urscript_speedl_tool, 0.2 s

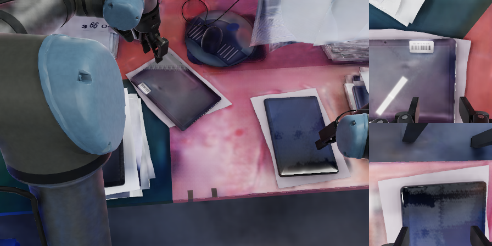R 373 750 323, -31 95 -4, -95 -31 -6, 74. L -92 735 610, 5 100 -6, -68 8 73, 51. Camera 826, 0 89 46, 100 0 0

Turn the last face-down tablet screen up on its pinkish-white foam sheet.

speedl(in_tool([0.053, -0.033, -0.009, -0.06, -0.01, -0.22]), a=5) # right
rq_move(41) # right
speedl(in_tool([0.000, 0.000, 0.000, 0.00, 0.00, 0.00]), a=5) # left
rq_move(106) # left
